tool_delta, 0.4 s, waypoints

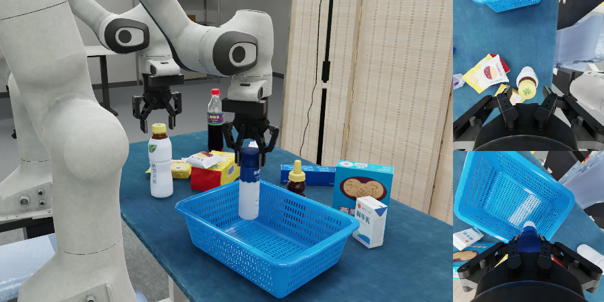R 58 356 973, 0 100 0, -95 0 30, 42. L -191 344 1207, -1 100 -1, -85 -1 -52, 72. Camera 552, 0 33 95, 100 -1 0

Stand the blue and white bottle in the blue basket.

R499498523501500500460 L501500502500500500501
